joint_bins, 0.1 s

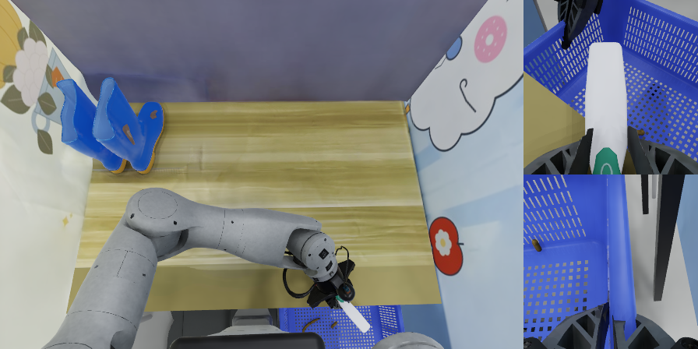R joints -151 -92 141 -84 13 -10 61, -30 -405 -71, 67 13 -73, -1 -98 -19, 2. L joints 33 -92 19 -86 -27 17 -41, 74 -242 23, -53 -46 -71, -65 76 -1, 26. Camera 142 -8 856, 33 -3 -94, -3 -100 2

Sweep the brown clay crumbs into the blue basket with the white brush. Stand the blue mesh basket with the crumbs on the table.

128 128 128 128 128 128 128 0 124 129 124 122 125 133 127 0
